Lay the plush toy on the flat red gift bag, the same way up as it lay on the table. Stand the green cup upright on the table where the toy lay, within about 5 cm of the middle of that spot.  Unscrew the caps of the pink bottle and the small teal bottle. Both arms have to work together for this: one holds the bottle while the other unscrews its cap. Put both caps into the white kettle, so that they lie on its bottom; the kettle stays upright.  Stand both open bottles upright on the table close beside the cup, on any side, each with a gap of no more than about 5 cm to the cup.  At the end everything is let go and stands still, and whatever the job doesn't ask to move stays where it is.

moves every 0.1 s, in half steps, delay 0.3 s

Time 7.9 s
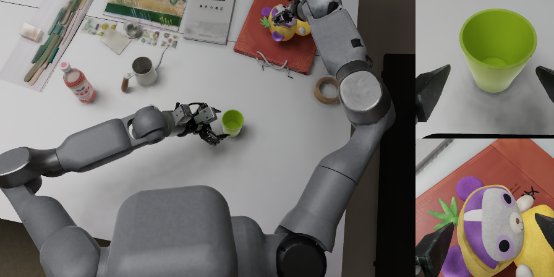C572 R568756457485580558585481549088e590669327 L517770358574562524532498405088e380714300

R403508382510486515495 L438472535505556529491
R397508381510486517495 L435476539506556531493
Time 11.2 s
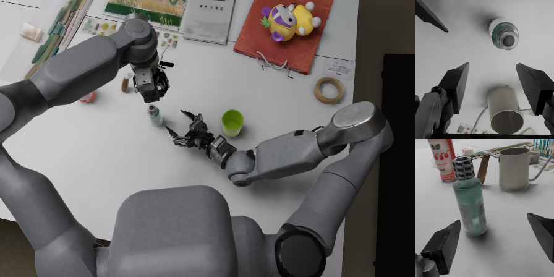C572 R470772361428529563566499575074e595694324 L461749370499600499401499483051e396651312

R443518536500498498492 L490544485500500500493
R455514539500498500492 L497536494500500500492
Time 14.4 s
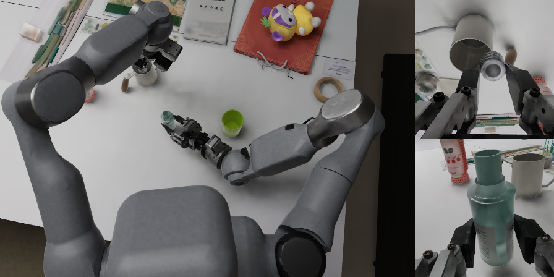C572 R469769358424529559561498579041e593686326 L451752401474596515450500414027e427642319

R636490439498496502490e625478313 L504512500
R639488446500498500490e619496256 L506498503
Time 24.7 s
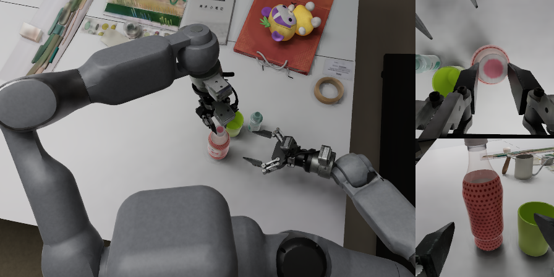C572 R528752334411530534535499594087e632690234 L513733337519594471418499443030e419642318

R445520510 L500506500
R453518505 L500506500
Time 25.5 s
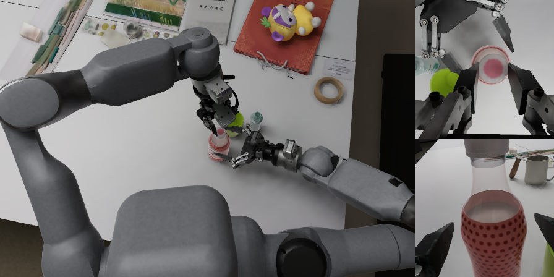C572 R509756338410529532533499594087e633683263 L513735337520593470418499443030e420643318

L500506500
L500506500
L500506502
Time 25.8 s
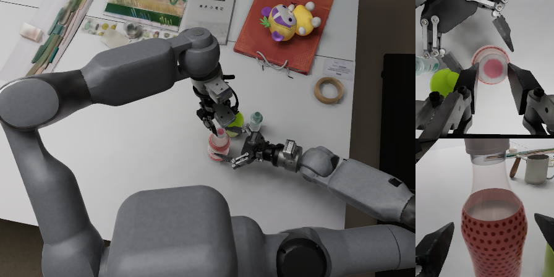C572 R509757338410529532534499594087e633683263 L513735337520593470418499443030e420643318

R498500498500500500487 L500506502
R498500498500500500487 L500506500
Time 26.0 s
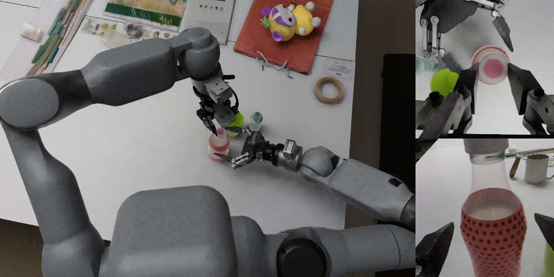C572 R509757338410529532534499594087e633683263 L513735337520593470418499443030e420643318

R498500498500500500460 L500506500
R500500500500500500460 L500506502
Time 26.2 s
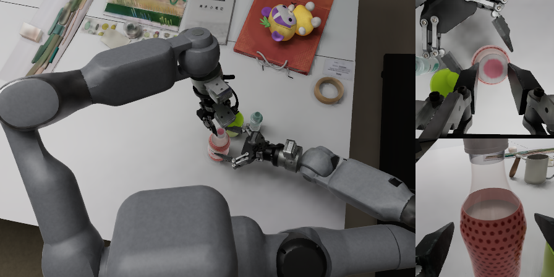C572 R509757338410530532534499594084e633683263 L513735337520593470418499443030e420643318

R500500500500500500460 L500506500
R500500500500500500460 L500506500
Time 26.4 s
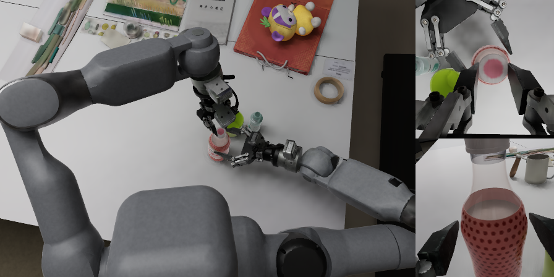C572 R509757338410529532533499594073e633683263 L513735337520593470418499443030e420643318

R500500500500500500460 L500506500500484500490
L500506500500468500490
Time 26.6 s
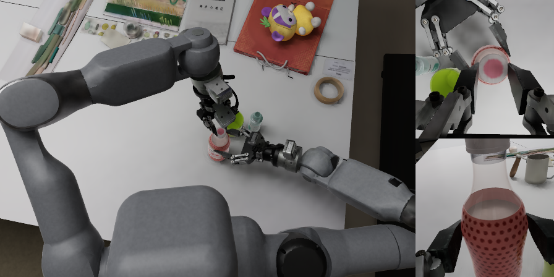C572 R509757338410529532533499594068e633683263 L513735337520593470418499443030e420643318

L500506500502442500490
L500506500502422502490
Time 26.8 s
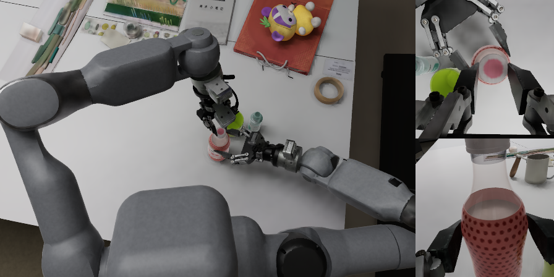C572 R509757338410529532533499594068e633683263 L513735337521593471421499439030e418643318

L498506498502420502490e444506479
L496506498502420500490e457494475
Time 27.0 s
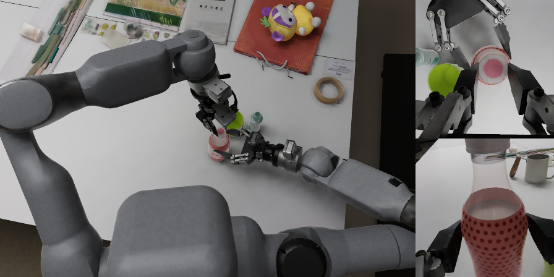C572 R509757338410529532534500594068e633683263 L514735338527593476436499423030e414642316

L496506496500420500490
R498500498 L495506495502420502490
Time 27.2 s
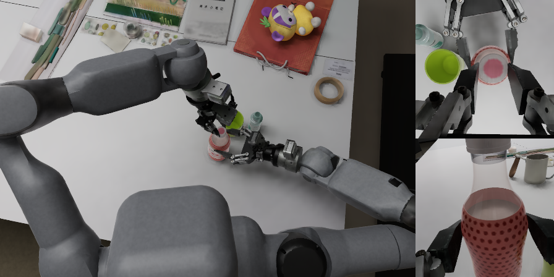C572 R509757338410529533534500594068e633683263 L514735338531593483456499410030e410641314

R496500496 L493504495502418504490e557386424
R496500496 L491502495502412504490e563402429
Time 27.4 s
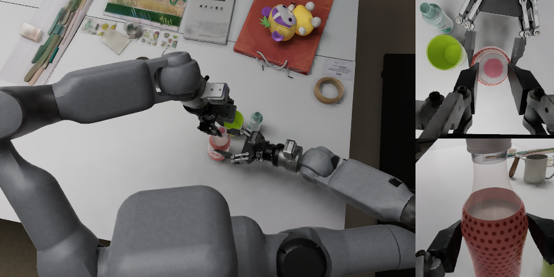C572 R509757339410529533534499594068e633683263 L514735339537593496493498400030e408636309

R496500496 L491486495502426504490e558418432
R496500496 L491470493500442504490e552430432
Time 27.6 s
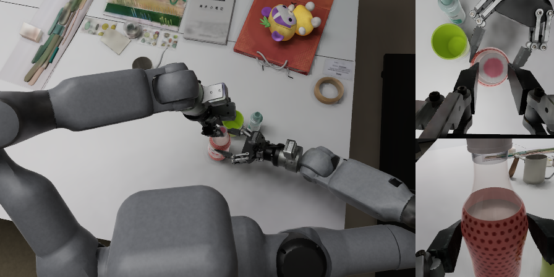C572 R509757339410529533534499594068e633683263 L514735339536593506519498402030e411627303

R496500496 L493458495502472504490
L496456500502492502490
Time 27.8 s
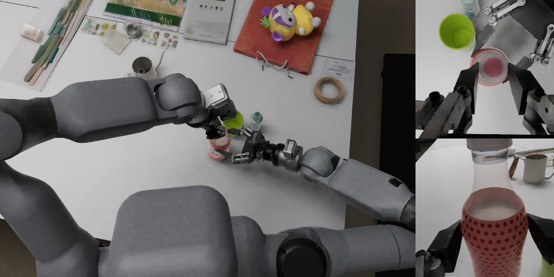C572 R509757339410529533534499594068e633683263 L513734339534593513539498408030e415621298

R500502500500500500522 L479462522502502500490
R500502500500500500522 L465464542502508498490
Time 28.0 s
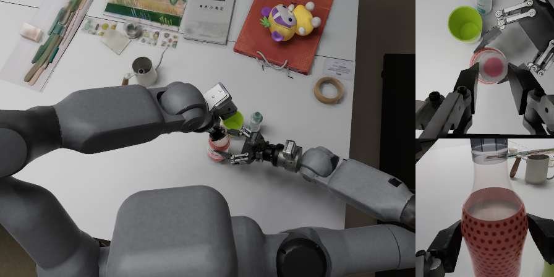C572 R509757338410529532533499594068e633683263 L512731339531594518555498416030e419615292

R500502500500500500518 L438496569500512498490e479502491
R502500502500500500507 L411522592502518500490e457528521
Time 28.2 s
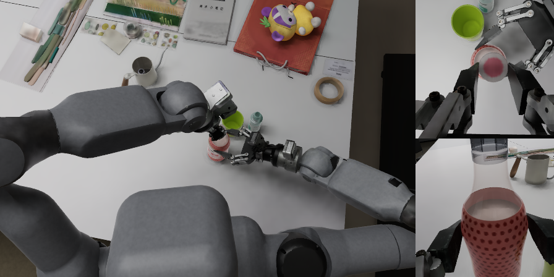C572 R509757338410529532533499594068e633683263 L511727339529594519556499417030e419613289

R521494494 L398536601498518500490
R540488487 L402538599498516498490
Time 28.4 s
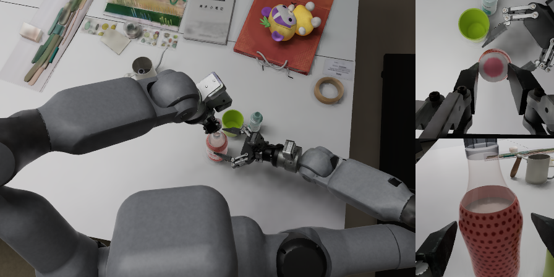C572 R508757338410529532533499594084e633683263 L507725343531593517551499414030e416613288

R566474484 L405538604498516498490
R583464479 L402538601498518498490e490538537
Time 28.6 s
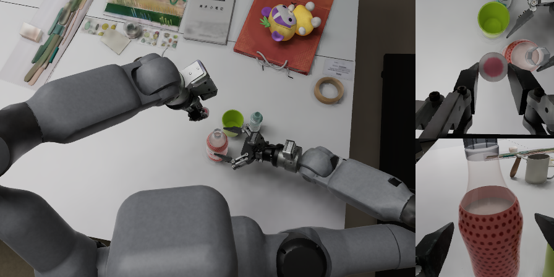C572 R509757337410530531533500594087e633684262 L497727353532594515543500410030e412616290

R589456482 L401536605500518498490e499536540
R588456484 L393536608502518502490
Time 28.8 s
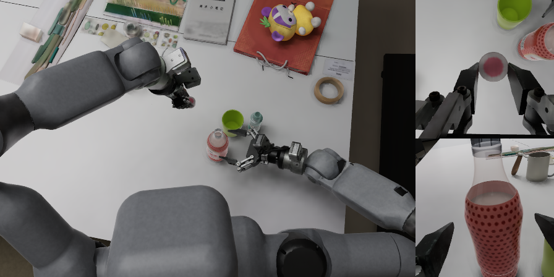C572 R516756334410530530531500595087e633688248 L485732365533594511534499406030e406623295

R574464487 L397538607500518500490
R559472491 L399536607500518500490
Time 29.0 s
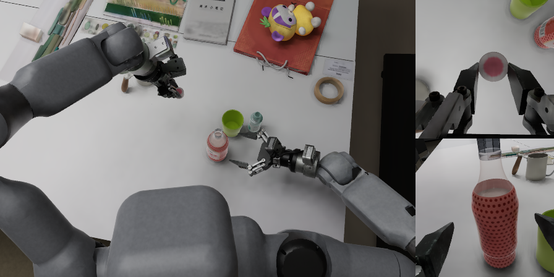C572 R522753331409530530531500595087e632691238 L479735372535593509528499404030e405626298

R533486496 L397538609502518500490e493592564
R512496503 L396536611502518500490e498608566
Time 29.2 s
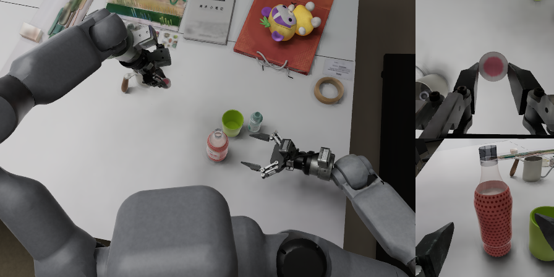C572 R530748329409529531532500595087e630693227 L469739382536593506520499402030e405631303

L416538599502514496490
L431540589504510498490
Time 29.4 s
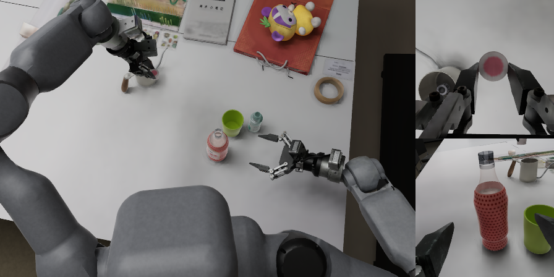C572 R535746328410529532533499594087e628694222 L458743392536593502511498401030e405639310

L467544555502506500490
L495548530
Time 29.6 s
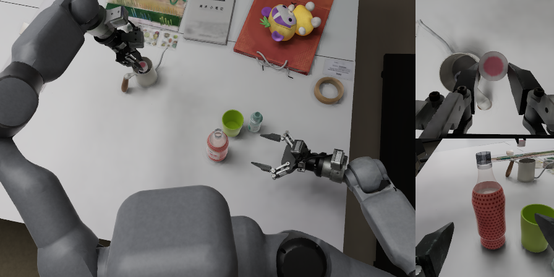C572 R536746328410529532533499594087e628694221 L449747401536593499504498400030e405650316

L505528509
L502508504
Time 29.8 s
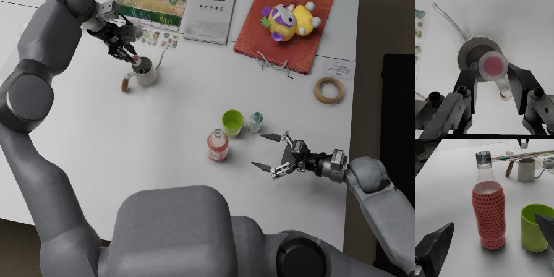C572 R536746328410529532533499594087e628694221 L443752408537593499500499400030e408658321

L500496504
hold
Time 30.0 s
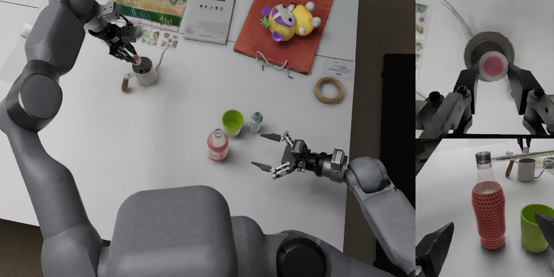C572 R536746328410529532533499594087e628694221 L443756410537593499500499400030e410662323

hold
hold
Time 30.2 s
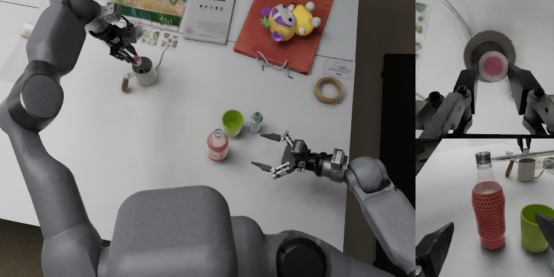C572 R536746328410530532533499594087e628694221 L443757410537593499500499400030e410663323

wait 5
L508524503
L518546504
L526568499
L527572497
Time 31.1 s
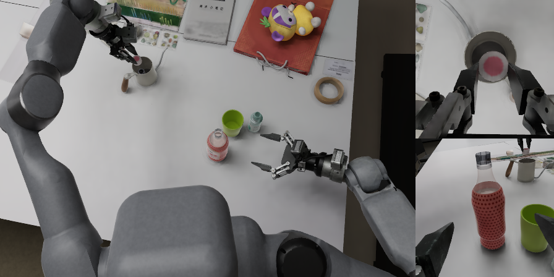C572 R536746328410530532533499594087e628694221 L443757411537593499500499400030e410663323

L521560496
L517548496e499536506
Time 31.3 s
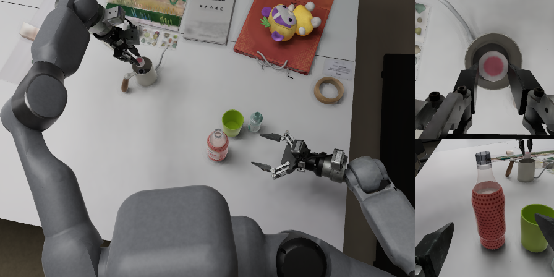C572 R536746328410530532533499594087e628694221 L445762411537593500500500400030e411666324

L508526499500500500514e494526501
L508508499500500498505
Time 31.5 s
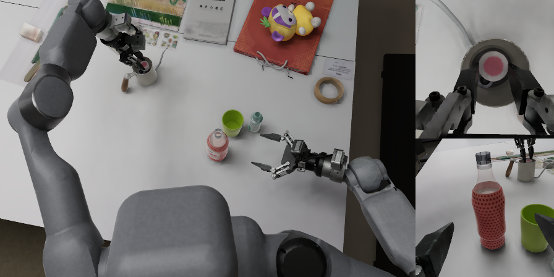C572 R536746328410530532533499594087e628694221 L449770411537593499500499400030e413670326

hold
hold
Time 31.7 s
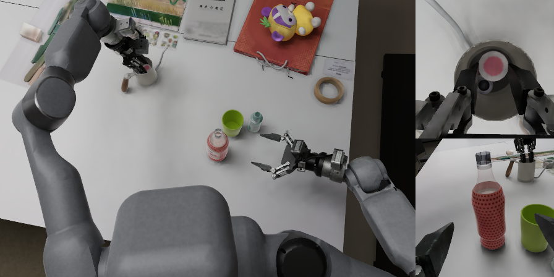C572 R536746328410530532533499594087e628694221 L449773411536593499499499400030e413672326

hold
hold
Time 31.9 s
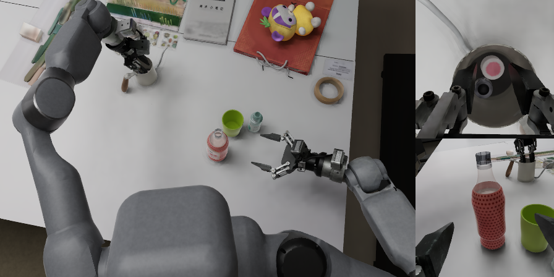C572 R536746328410530532533499594087e628694221 L450773411536593499499499400035e412673326

L498498500
L496496500
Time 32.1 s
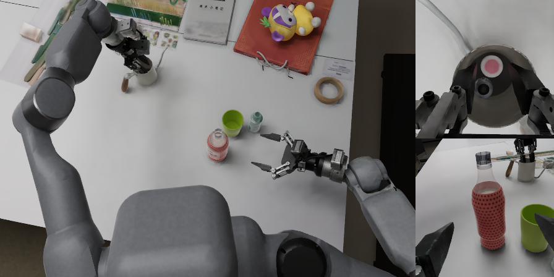C572 R536746328410530532533499594087e628694221 L450773411536593499499500400035e412673326

L490478499
L484462500
L475438503
L470422502
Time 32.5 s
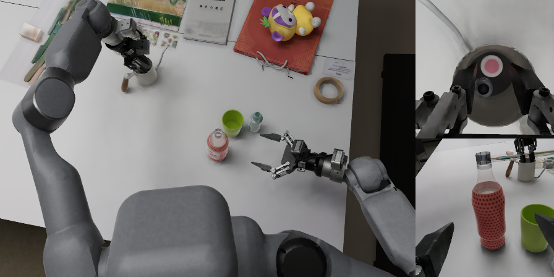C572 R536746328410530532533499594087e628694221 L450773411536593499499499400035e412672326

L461400504500500498529e476470483
L459390505500498498529e478470483
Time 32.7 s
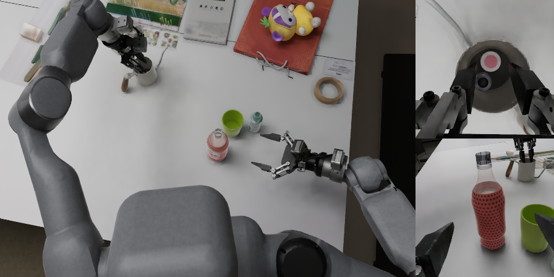C572 R536746328410530532533499594087e628694221 L448768411536593499499499400035e411670325

L471412511502498498540
L481442508502500500532
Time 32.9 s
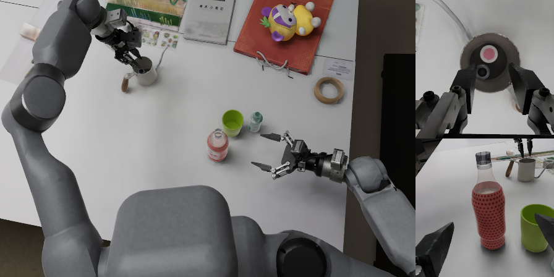C572 R536746328410530532533499594087e628694221 L444760410536593498498498400038e409666324

L492476501500500500521
L498490502502500500509
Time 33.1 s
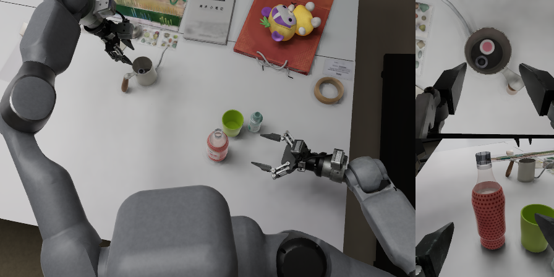C572 R536746328410530532533499594087e628694221 L439747411537593499499499400067e407663322

hold
hold
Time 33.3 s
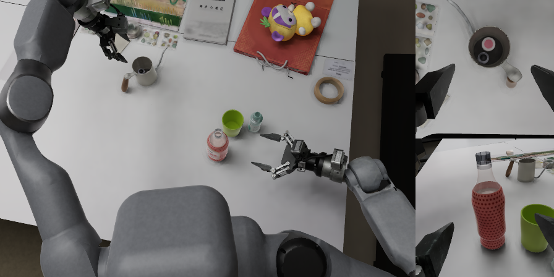C572 R536746328410530532533499594087e628694221 L438745411537593498499499400083e407662322

hold
hold
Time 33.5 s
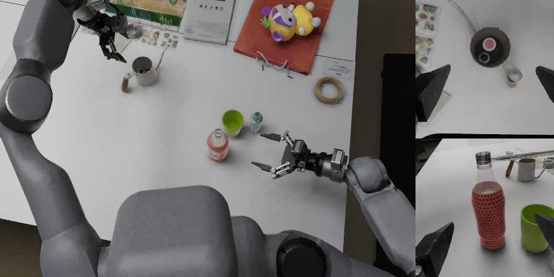C572 R536746328410530532533499594087e628694221 L439744411537593499499499400088e407662322

hold
hold
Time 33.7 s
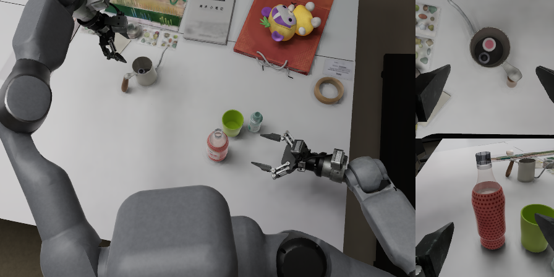C572 R536746328410530532533499594087e628694221 L439744411537593499499499400088e407662321

hold
hold
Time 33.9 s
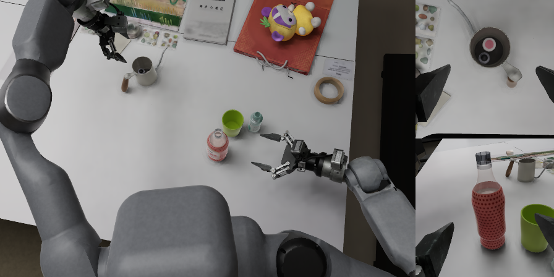C572 R536746328410530532533499594087e628694221 L439744411537593499499499400088e407662321

hold
hold
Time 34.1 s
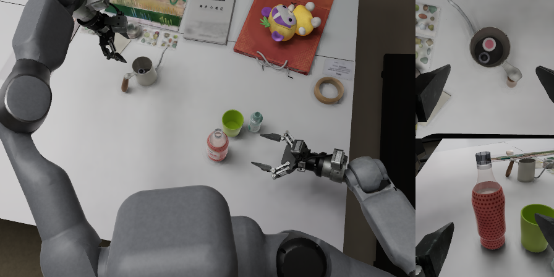C572 R536746328410530532533499594087e628694221 L438744411537593499499499400088e407662321

hold
hold
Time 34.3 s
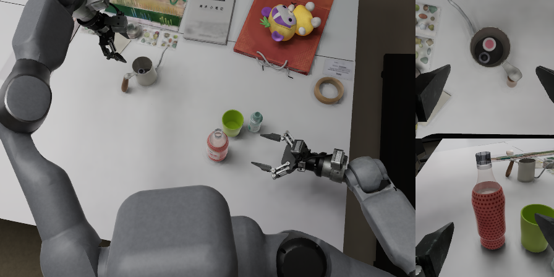C572 R536746328410530532533499594087e628694221 L438744411537593499499499400088e407662321

hold
hold
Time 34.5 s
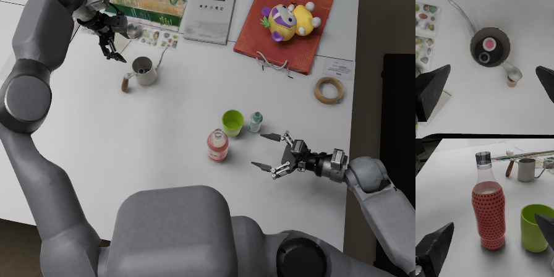C572 R536746328410530532533499594087e628694221 L438744411537593499499499400088e407662321

done
